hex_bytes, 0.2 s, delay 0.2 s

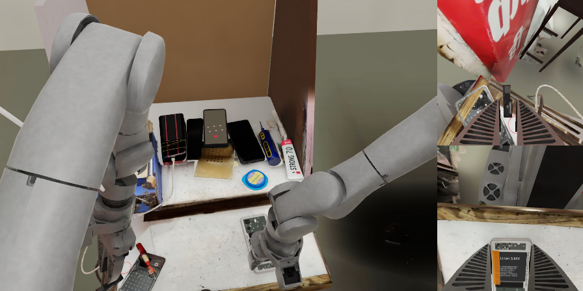R 99 885 442, -4 98 22, -98 0 -19, 69. L -277 851 404, -24 95 -19, -61 1 79, 27. Camera 906, -2 73 69, 100 2 0

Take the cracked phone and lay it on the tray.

7FD7FC8028008008007B581E7F880D80B8217E4C68
